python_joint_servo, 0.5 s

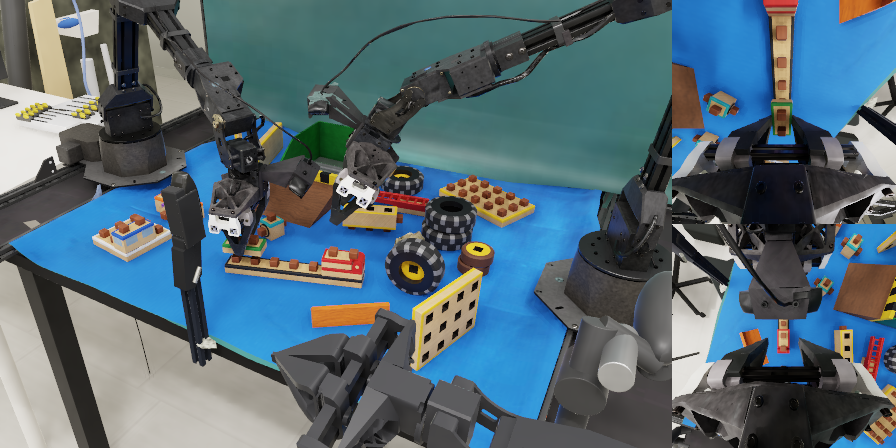R joints 18 -4 32 1 33 -1, -121 -87 132, -15 47 -87, 95 31 0, 48. L joints -22 26 2 0 63 -40, -169 58 51, 0 1 -100, -95 -30 0, 31. Camera -777 -448 546, 75 42 -51, 49 -87 0
right.servo_j([0.311, -0.074, 0.554, 0.012, 0.576, -0.023])
right.gripper.move(0.048)
left.servo_j([-0.382, 0.446, 0.030, -0.004, 1.102, -0.693])
left.gripper.move(0.031)

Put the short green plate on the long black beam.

right.servo_j([0.311, -0.074, 0.555, 0.013, 0.576, -0.023])
left.servo_j([-0.386, 0.454, 0.037, 0.004, 1.092, -0.701])
left.gripper.move(0.000)
